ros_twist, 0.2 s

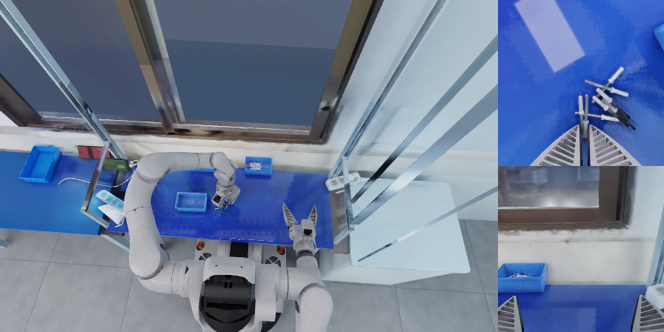R 349 -255 196, 92 1 -39, 0 -100 -2, 119. L 426 58 14, 0 0 -100, 50 87 0, 6. Camera -99 -42 1415, 46 1 -89, 5 -100 1

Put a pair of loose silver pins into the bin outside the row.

right_twist: {linear: {x: 0.000, y: 0.000, z: 0.000}, angular: {x: 0.00, y: 0.00, z: 0.00}}
right_gripper: {position: 0.119}
left_twist: {linear: {x: -0.001, y: 0.010, z: 0.083}, angular: {x: 0.01, y: 0.00, z: 0.01}}
left_gripper: {position: 0.000}
